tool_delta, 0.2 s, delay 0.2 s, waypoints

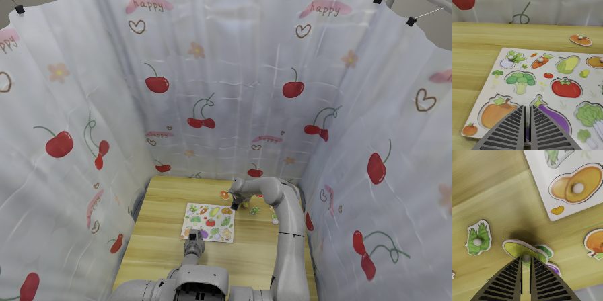R 119 1231 695, 18 92 34, -88 0 47, 12. L -159 1251 495, -3 67 74, 100 1 3, 7. Camera 1277, 0 74 67, 100 0 0

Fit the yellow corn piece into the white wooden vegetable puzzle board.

R515524488486500468488 L519503518498502500493
